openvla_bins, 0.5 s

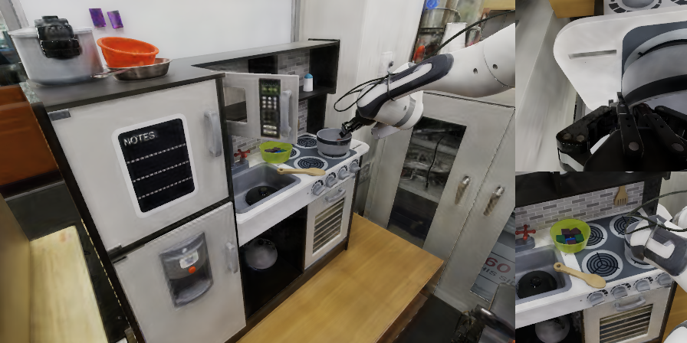R 328 -143 1058, -32 39 86, -84 30 -45, 8. Camera 468, -4 -87 -50

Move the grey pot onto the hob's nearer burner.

130 134 130 128 128 128 1
